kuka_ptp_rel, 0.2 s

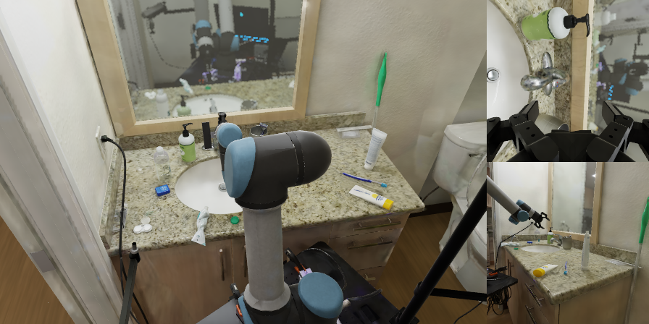R joints -209 -72 114 -189 -93 -88, 660 -223 214, 71 -45 -54, 45 -29 84, 85. Camera -204 453 995, 56 -51 -65, -67 -74 0

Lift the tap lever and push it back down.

PTP_REL {A1 -0.02, A2 0.22, A3 -0.05, A4 -0.10, A5 0.01, A6 -0.03}
GRIP(85.0)
